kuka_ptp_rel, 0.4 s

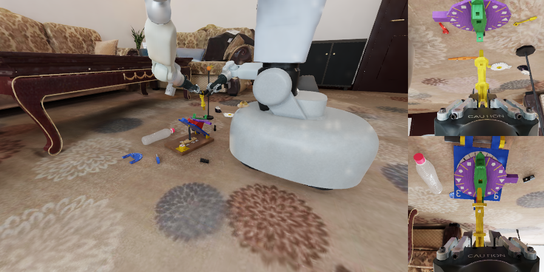R joints -59 77 35 89 167 -1 85, 408 -65 282, 17 88 -45, -98 17 -5, 29. L joints -17 -53 93 -77 121 24 -39, 415 -24 296, -13 -87 -48, 99 -17 4, 15. Camera -126 840 474, 47 -78 -41, -86 -52 0

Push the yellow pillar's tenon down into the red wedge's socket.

R: PTP_REL {A1 -0.61, A2 -0.26, A3 2.52, A4 1.87, A5 0.00, A6 0.72, A7 2.23}
R: GRIP(29.7)
L: PTP_REL {A1 -7.88, A2 -1.83, A3 0.10, A4 -11.02, A5 5.36, A6 -23.09, A7 6.61}
L: GRIP(0.0)
